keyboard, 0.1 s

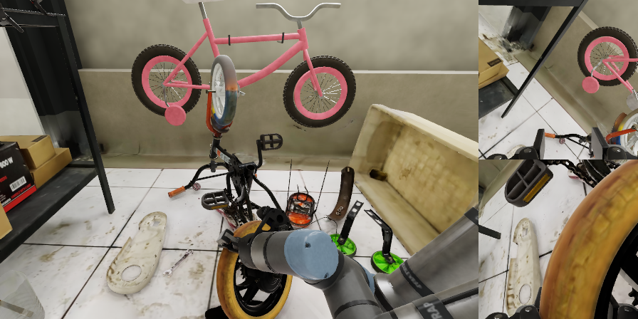R -25 505 471, -48 63 61, 75 66 -9, 54. L -384 -31 515, -18 55 82, 69 -52 50, 48. Camera 705, 0 45 89, 100 0 0

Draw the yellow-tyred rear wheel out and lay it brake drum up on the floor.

R> a2 r5 s5 k2 e1 j2 x40 L> x1
